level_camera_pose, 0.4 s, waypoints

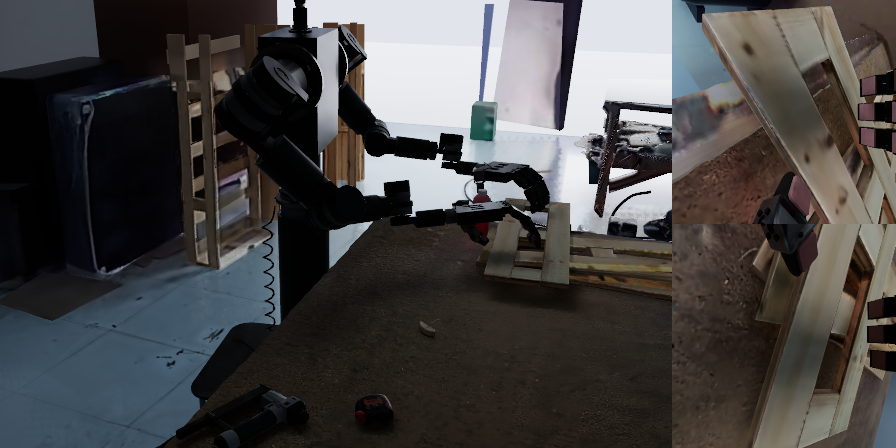R 489 830 2100, 61 39 69, 70 15 -70, 101, tips -32 88 164, 25 195 215, 22 221 191, 23 240 160. L 601 831 2449, -18 39 -90, -98 -15 12, 101, tips -29 -94 161, 21 -202 203, 15 -227 177, 15 -243 145. Base. Camera 919, 0 34 94, 100 0 0
R622707775561539569570515430101t500500500i500500500m500500500r500500500 L650708862482539410402485512101t500500500i500500500m500500500r500500500 B500500500

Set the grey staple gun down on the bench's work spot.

R622702775561538570570516430101 L650702862483539410402484512101i501499500
